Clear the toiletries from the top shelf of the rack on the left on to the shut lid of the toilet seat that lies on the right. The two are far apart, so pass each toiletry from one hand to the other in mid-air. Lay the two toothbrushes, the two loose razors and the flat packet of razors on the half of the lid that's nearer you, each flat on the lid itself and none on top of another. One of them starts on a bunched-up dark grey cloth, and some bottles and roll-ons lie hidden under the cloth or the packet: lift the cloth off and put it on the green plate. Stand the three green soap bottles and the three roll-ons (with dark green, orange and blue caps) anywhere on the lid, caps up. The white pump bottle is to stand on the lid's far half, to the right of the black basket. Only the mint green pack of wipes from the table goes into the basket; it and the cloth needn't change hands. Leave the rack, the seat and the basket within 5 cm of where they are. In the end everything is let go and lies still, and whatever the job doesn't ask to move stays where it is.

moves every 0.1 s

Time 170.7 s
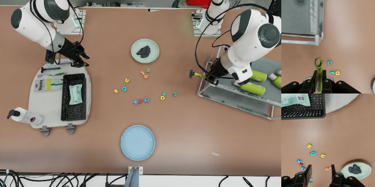C571 R430700366544590502497500600042e368590469 L580688340492599506471503404014e618594448

R535491482 L462503505498493502490
R537492481 L460504504498493502490
R541491480501500500500 L455504505498492502490
R536495481 L463505503498493502490
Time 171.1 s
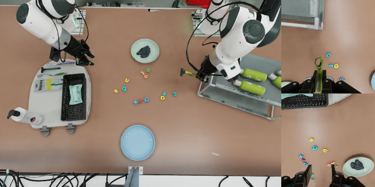C571 R438695365542591500497501600042e369590469 L568688342490599505474502403014e616594448

R538494481 L461505503498493502490
R539494481502500500500 L459506502499492502490
R543492480 L454507502499491502490
R537495482 L461507500499493502490
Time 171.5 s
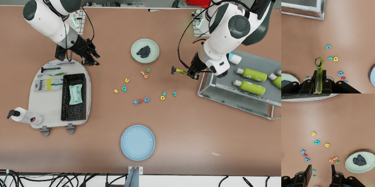C571 R446691363541591499499501600042e370591466 L558688346490599504478502402014e614594449

R539494482502500499500 L458508498499493502490
R540493482 L455508497499492503490
R544491481502500500500 L450508497499492503490
R538494484 L457507495500493503490
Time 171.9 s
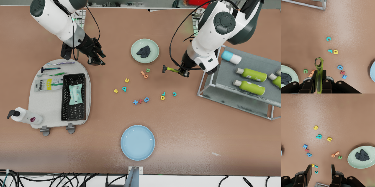C571 R454686361540592498500502600042e372591463 L547689349488599503482501402014e612595449

R540494483503499499500 L455506495500493503490
R541494483503499499500 L452506495500492503490
R545491481503500499500 L447506495500492503490
R539495483503500499500 L455506495500493502490
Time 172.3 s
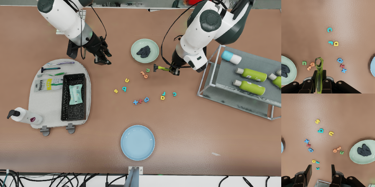C571 R463682359539592498500502600042e373592459 L536689351487599503487502401014e609596447

R541494483503500499500 L453506495500493502490
R542494483503499499500 L452507494499493502490
R546492482503499499500 L448507495499492502490
R540495484504499499500 L457507493499493502490
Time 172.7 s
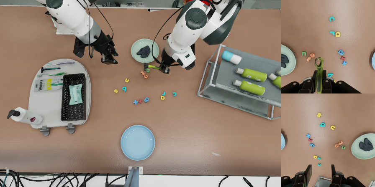C571 R471677357538593497501503600042e376593455 L523689353485599504491502400014e606598444

R542495483504499499500 L456507493499493502490
R542496483504500499500 L456507492498493501490
R543496482503500499500 L455506493498493501490
R541497484503499498500 L457506493498494501490
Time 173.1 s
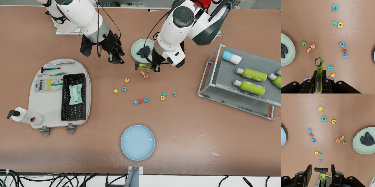C571 R479673355537593497502503600042e378595450 L513689356483598504495503400014e603600442

R537507485503499498500 L469507490498495500490
R532514487504499498500 L481507487497496500490
R528520488504499499500 L490506484497497499490
R525520489504499499500 L494506485497497499490
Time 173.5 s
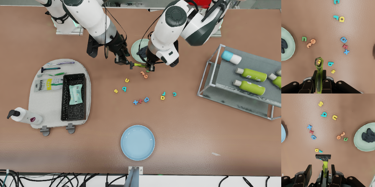C571 R485674354536593497502502600042e381597446 L508690356482598504496503400014e601601440

R524519489503499498500 L494505486497497499490
R523517489503499498500 L494505486497497499490
R522516489502499498500 L494505488498497500490
R522515489502500497500 L494504492
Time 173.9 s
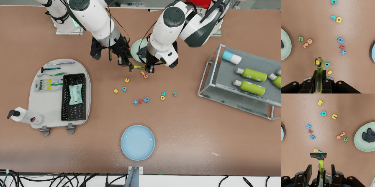C571 R487677354535593498502501600042e383598444 L507691353483599501498501400014e600602439

R522515490502500497500 L497503496
R519513490502500497500
R517512490502499497500 L502498500
R516510490501499497500 L502497501
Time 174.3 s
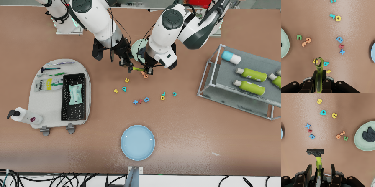C571 R489678354536593499502501600042e383599443 L506692352483598501499501400014e599603438

R515510490 L502498501
R515510490 L502499502
R515510490 L502499503
R513510491 L502499503
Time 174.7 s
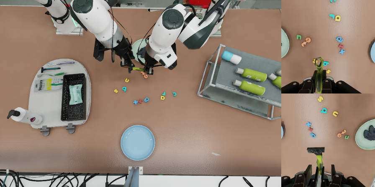C571 R491678353537593498502501600042e384600441 L506691352482598501499501400014e599603438

R510510493 L502499502
R505508495 L503499502
R501504498 L503499502
R499499500 L503499502
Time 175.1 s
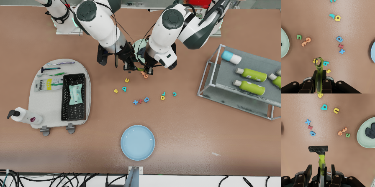C571 R493681351538592500502499600042e385602438 L506691352482598501499501400014e599603438

R497496502 L503499502
R496496503 L503499502
R496498503 L503499502
R495499503 L503500502
